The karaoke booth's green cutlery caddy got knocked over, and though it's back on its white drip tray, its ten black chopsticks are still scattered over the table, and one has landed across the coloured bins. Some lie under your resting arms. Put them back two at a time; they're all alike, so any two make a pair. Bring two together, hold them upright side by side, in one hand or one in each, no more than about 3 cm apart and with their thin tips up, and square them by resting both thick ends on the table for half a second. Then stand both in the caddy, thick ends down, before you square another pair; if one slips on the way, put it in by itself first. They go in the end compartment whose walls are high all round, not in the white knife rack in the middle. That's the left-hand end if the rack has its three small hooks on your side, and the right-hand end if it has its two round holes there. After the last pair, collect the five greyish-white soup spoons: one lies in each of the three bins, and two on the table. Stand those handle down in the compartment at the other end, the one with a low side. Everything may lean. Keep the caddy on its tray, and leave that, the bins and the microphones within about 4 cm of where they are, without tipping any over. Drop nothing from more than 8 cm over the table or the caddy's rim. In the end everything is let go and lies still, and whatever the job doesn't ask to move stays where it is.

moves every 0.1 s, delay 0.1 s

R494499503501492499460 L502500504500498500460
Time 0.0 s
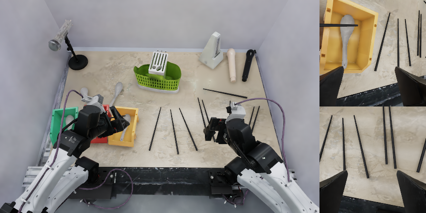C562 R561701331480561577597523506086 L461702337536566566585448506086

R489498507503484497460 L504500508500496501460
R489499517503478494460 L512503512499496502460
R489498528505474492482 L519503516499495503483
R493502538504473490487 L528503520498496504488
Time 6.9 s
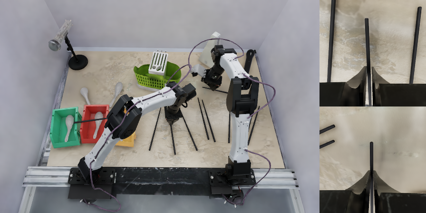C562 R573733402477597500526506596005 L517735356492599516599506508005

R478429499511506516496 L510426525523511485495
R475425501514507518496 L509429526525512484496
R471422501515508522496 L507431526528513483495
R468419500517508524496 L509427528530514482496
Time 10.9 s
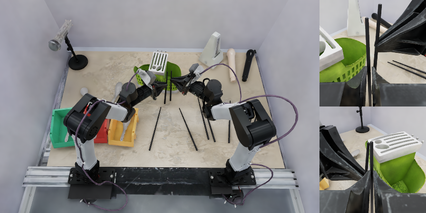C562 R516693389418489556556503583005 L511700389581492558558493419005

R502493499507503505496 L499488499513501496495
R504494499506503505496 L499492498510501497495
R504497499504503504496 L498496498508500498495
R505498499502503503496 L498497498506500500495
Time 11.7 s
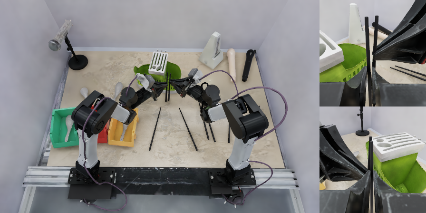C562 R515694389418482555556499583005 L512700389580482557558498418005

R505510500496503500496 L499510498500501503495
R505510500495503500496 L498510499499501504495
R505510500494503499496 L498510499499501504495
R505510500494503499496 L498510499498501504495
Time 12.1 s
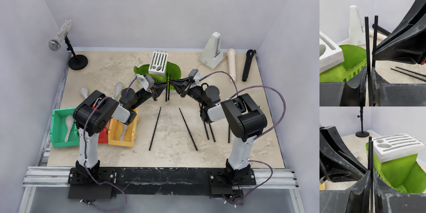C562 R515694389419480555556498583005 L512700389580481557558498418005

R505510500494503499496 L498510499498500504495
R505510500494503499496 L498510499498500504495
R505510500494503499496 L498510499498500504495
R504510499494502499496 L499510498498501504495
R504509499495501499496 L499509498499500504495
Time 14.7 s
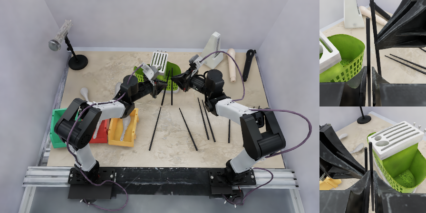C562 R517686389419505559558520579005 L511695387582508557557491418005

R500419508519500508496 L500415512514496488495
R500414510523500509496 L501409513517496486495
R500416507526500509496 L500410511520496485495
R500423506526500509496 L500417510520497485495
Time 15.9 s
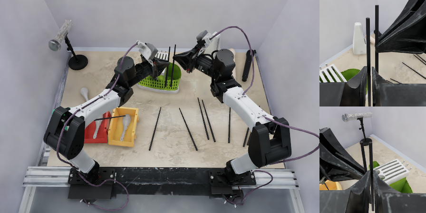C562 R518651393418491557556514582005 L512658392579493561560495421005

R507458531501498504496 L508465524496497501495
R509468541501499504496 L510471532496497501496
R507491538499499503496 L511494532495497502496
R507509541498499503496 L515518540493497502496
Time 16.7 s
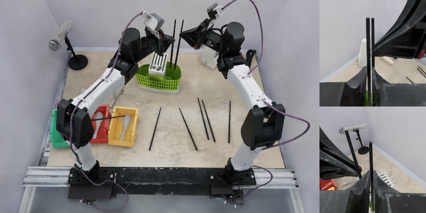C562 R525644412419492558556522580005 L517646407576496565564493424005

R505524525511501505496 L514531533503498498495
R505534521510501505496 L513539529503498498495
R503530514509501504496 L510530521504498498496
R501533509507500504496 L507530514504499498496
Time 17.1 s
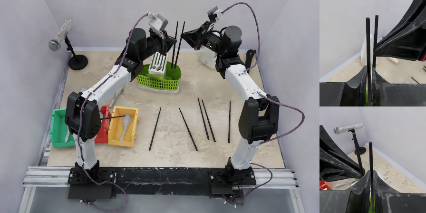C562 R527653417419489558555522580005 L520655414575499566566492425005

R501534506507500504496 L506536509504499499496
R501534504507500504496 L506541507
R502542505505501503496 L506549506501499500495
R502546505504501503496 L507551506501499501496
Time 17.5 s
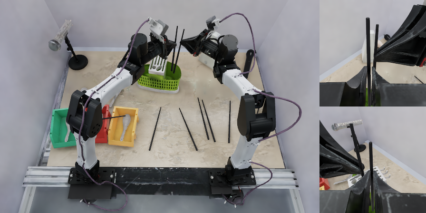C562 R527665417419489558554525580005 L520664415574501567567491426005

R502536504505501502496 L507544505
R502535504505501502496 L507545505501500501496
R502534503505501502496 L507545504501500501496
R502534502504501502496 L507544503501500501496
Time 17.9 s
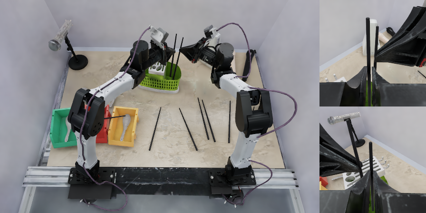C562 R527674418419490558554528579005 L519673415573504568568490427005

R502537502503501502496 L507544503501501501496
R503531502503501502496 L507538502501501501496
R503524502503501501496 L507532501
R502515501505501501496 L507523501503501500496
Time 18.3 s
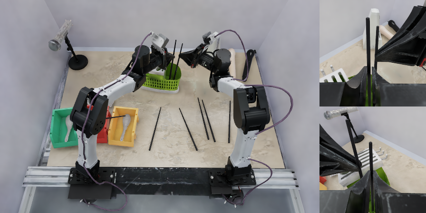C562 R527683418420492559554532578005 L519682415573508568569489428005

R501509501506501501496 L507518501504501500496
R501508500506501501517 L507516502504501500516
R501509500506501501517 L507517501504501500517
R501505500505501501515 L508512501503502500515
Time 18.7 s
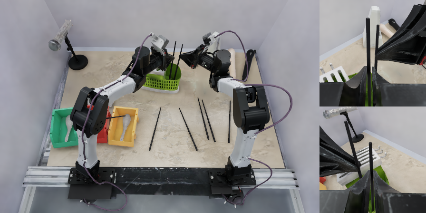C562 R528683418420492559554532578020 L519682415573508568569489428020

R500501499505501501500 L507509501503502500500
R503496496504500501500 L504504497
R507491493504499501500 L501497493503502500500
R516485485503499500500 L493488487502501500500
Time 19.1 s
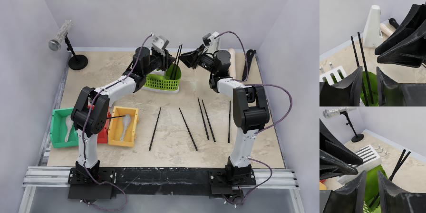C562 R528684418419492559554532578020 L519683415573509568569489428021

R525478479502499500500 L485480480
R533478474499502497509 L479472475499498501508
R537482474496504495509 L478465474498495500508
R536500475491506492508 L483476476493491502508
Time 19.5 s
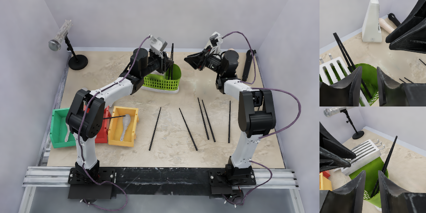C562 R538680412421497562556537574029 L515679409572512569570488429028

R535517477487507490500 L489496477488488504500
R525524484489505491500 L495513483487490504500
R525529484488505490500 L503521481484490505500
R528529484488506489500 L506519479484489504500
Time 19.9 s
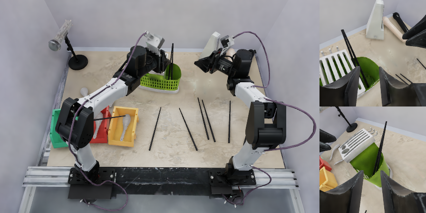C562 R548683407426512566564543564030 L512678404564523573577485438030

R524523485491505490500 L505509483487490502500
R529520484491507489500 L508499482489489501500
R531521484490507488500 L509491482490488500500
R526518487493506490500 L507488486493489499500
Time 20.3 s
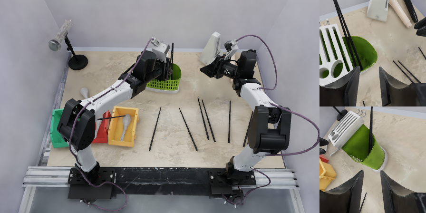C562 R556690401431528567571547553030 L514685397555540574583481448030

R530518487492507489500 L511493482491489499500
R533517488491507487500 L510500481489488500500
R527512491494505489500 L507499487491489499500
R531510492494506488500 L510505484490489500500
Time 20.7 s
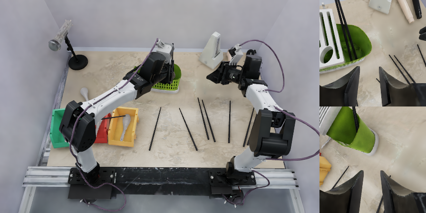C562 R565697395439544566578550538030 L517684390547548574588478458030

R533509493494506487500 L510515483487488501500
R528504497497504488500 L509515488489490501500
R532505497495505487500 L513521485487489502500
R535509495493506486500 L512528483485488503500
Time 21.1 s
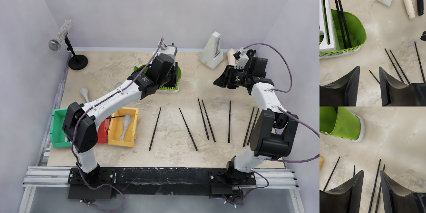C562 R573701391447557563584547527030 L519685385541557571591476467030

R528507498495504488500 L510524487488489502500
R533513497493505487500 L511527483487489502500
R536518496491506487500 L509529481486488503500
R530516499493504488500 L509522488489490502500
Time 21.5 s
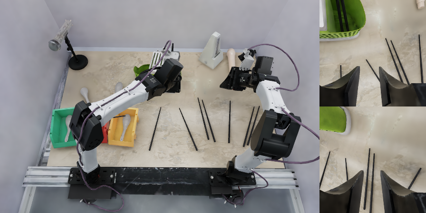C562 R581703387457568560589542517030 L522691379532568566595475479030

R535519498491505488500 L511527485487489502500
R537521497489506487500 L510531481486488503500
R532516501492504489500 L509525486489490502500
R536519499490505488500 L510530482487490503500
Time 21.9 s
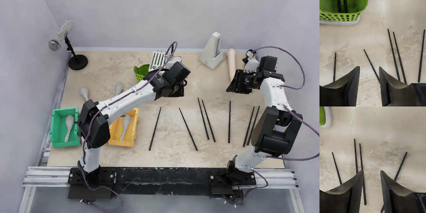C562 R590708384467579552593536504030 L524697373525576560597476490030

R538521497489506487500 L510532481486489504500
R532517500492504489500 L510525487489490503500
R536520498491505488500 L511531484487490503500
R539521497489505488500 L510535481485489504500
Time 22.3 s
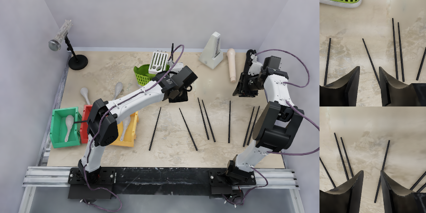C562 R598713380476587543595529494030 L527704369518584552598479501030

R545524497486507486500 L513539479483488504500
R549527496485508485500 L515545476481488504500
R549529493483508485500 L514549473479489505500
R548529491483508486500 L513549473478488505500
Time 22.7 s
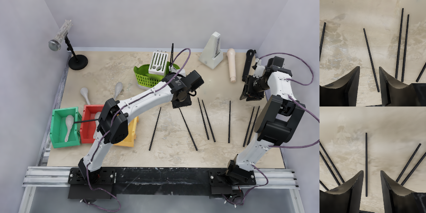C562 R610719377488595530597518481030 L530713364509591541598484514030

R547530492483508487500 L513549476479489505500
R544530493484507488500 L511548478481489505500
R533523496488504490500 L507539481485492504500
R525523499491503492500 L505535484488494504500
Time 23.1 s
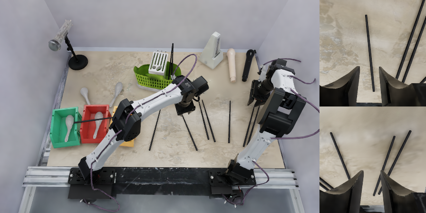C562 R621727374498599513596506471030 L533725360501597526596492526030

R518522501493501494500 L505530487491496503500
R516522504494501496500 L506528490493497503500
R515523504495501497500 L505529491493498503500
R514520504496501497500 L504527491493499503500
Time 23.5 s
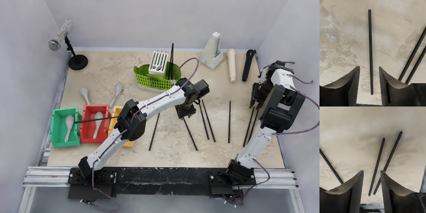C562 R624732373500600505595502470030 L534731359499598521595495530030

R511517504498501497500 L503524492494499503500
R510515506499500497500 L503520493495500502500
R508515507499500498500 L503519494496500502500
R508516508 L502520494496500502500
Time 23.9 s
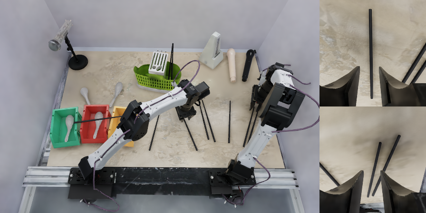C562 R625735372499600502595501469030 L534734358497598519595497530030

R508517508499500498500 L502521494497500503500
R507514507 L502520494497500503500
R507511507 L502517494497500502500
R507508507 L502514494497500502500
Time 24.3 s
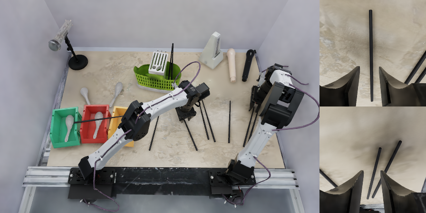C562 R625737372498600500595501469030 L535736359496598518595498530030

R507507507501500497500 L501512494
R507507507501500497500 L501512494
R507507507501500497500 L501513494497500502500
R506507506 L501512494
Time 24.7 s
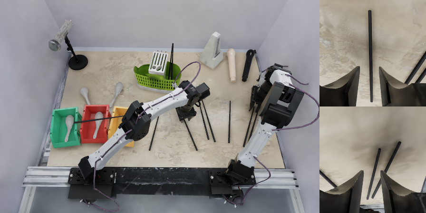C562 R625738372499600499595501469030 L535737358495598517595499530030

R505506506 L501508495
R504503506 L501502497
R502501505 L501498499
R501499503 L501497501
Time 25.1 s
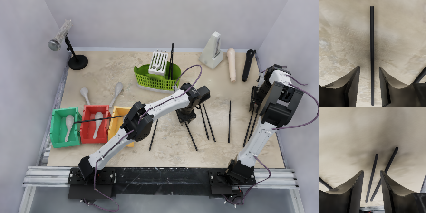C562 R626739373501600500595499469030 L535740357494599515595501530030

L500498501
L500498501
L500498501
L500498501
L500498501
L500498501
L500498501
L500498501
R499503500 L501502501
R499507500498500501500 L501506501
R498510500 L502509501500500500500
R498514500497500502500 L501513501499500501500
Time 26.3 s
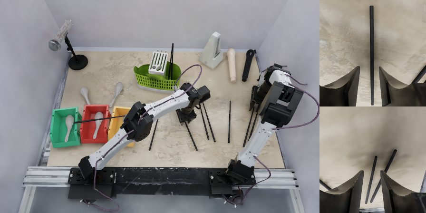C562 R627740374501600500595499469030 L535740357494599515595501530030

R499512500497500502500 L501512500
R499508501 L501511500
R499504501499500501470 L501510501500501501470
R498504500499500501470 L501509501500500501470
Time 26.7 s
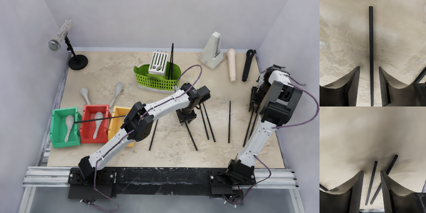C562 R627742374500600499595499469012 L535741357494599515595501530013

R498504499499500501481 L501509501500500501481
R498504500 L501509501500500501495
R499504499 L501508500500500501495
R499504499 L500508500500500501495
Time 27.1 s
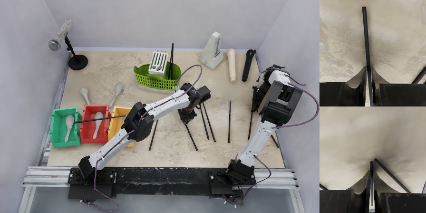C562 R627742374500600499595499469004 L535741357494599515595501530005

R498498497 L497504498
R497493496498499502496 L494499496
R495481495498499502496 L488488493
R494468495498499503496 L483478490500501502495
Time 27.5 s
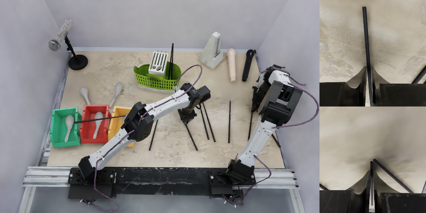C562 R627741374500600498595500469004 L535741357495599515595500530005

R487454497502497504496 L480464492503503501495
R481443499506495506496 L480450495507506499495
R470436501513492507496 L486436504514509494495
R462428507519489508496 L493426514520512490495
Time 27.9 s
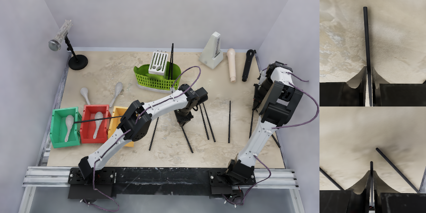C562 R624733374496600499595504469004 L528737353490599514596506528005

R454428509523487508496 L499426521525515488495
R449436505523485509496 L501432524527516488495
R445446499522485511496 L499440524528517489495
R446451499522485511496 L498443523528517489495
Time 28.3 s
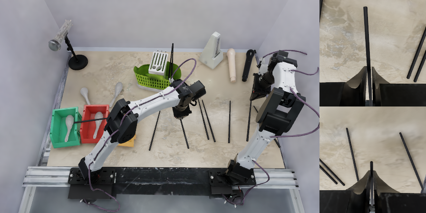C562 R612713377489597520597515482004 L527721357503595532598492515005

R447451502524485511496 L499442524529517489495
R447450506526485510496 L501439525530517487495
R447450508527485509496 L502438526531517487495
R447451508528485509496 L500439525531517487495
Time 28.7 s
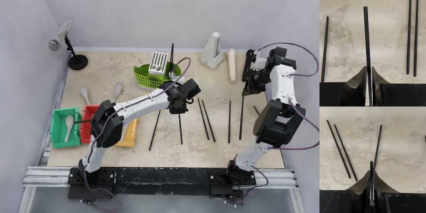C562 R598700378478590537597525497004 L526711360517586549598483496005

R450454508527486509496 L500442525530515487495
R454457508526487509496 L500444523529514487495
R463464508522489508496 L500449522525511488495
R463465508522490508496 L499450522525510488495
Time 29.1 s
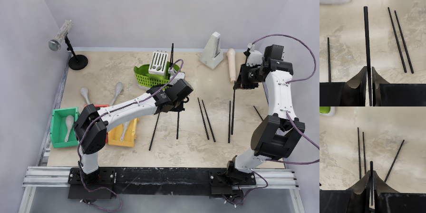C562 R585690379467579552594530515004 L525703363532573560595478477005

R461464507522490508496 L498450521525511488495
R464467505520491507496 L497454518523510489495
R462462506523490507496 L498450517524511487495
R462460507524490508496 L499447516525513486495
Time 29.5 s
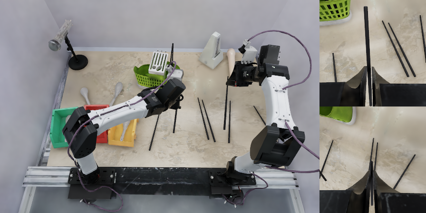C562 R576683381459569560591531527004 L523698367540562568591478466005

R466466505522491507496 L499451512522512487495
R463463505523490507497 L499449512524513486495
R462461506525490508496 L500447512526514485495
R467465505522491507496 L500453509523512487495
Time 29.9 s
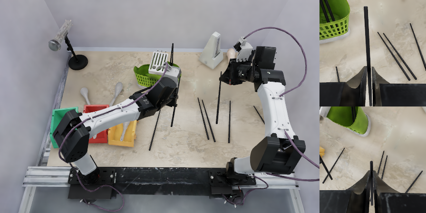C562 R566676382451557566587531539004 L522693369551549570586478453005

R464463504525490507496 L499450510525513486495
R462461505527489507497 L499446510527514485495
R469468503523491506496 L498451507523512487495
R466465502525490507496 L497450507525512486495
